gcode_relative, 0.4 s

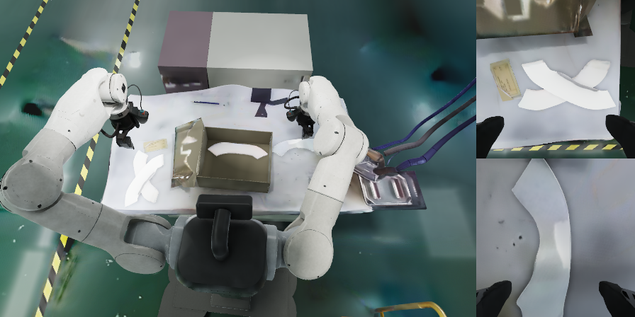R 539 -286 112, 0 0 -100, 99 16 0, 71. L 376 339 294, 0 -1 -100, -100 1 0, 82. Camera -142 -38 1150, 46 2 -89, 4 -100 0

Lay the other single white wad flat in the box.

T1 G91 G1 X0.6 Y-1.7 Z-47.8 A0.1 B-0.2 C-0.5 S71.9
